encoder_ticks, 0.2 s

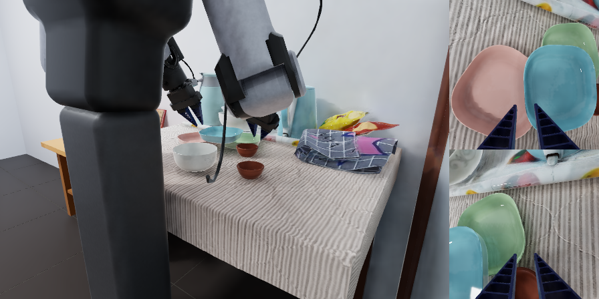R joints -18 -20 21 -105 -26 66 -61, 427 -85 58, 54 35 -77, 12 -93 -34, 25. L joints -8 20 -18 -126 17 86 42, 356 122 89, 48 -21 -85, 20 -92 34, 25. Camera -359 -537 294, 76 58 -30, 61 -80 0
1844,1816,2285,849,1757,2800,1352,25,1956,2280,1841,612,2245,3031,2526,25

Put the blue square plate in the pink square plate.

1844,1816,2286,849,1756,2799,1353,24,1950,2275,1832,653,2236,2997,2531,24
